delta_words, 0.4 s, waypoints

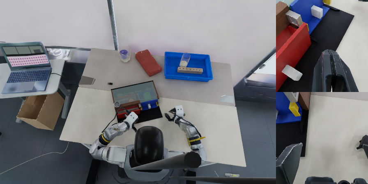R 237 1049 405, -30 64 71, 95 18 23, 81. L 10 1007 351, 59 57 57, 69 0 -72, 0. Camera 1093, 1 88 48, 100 -1 0

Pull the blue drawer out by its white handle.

R left 107 up 1 away 23 tipaway 22 cw 1 tipright 5 open 1 L right 0
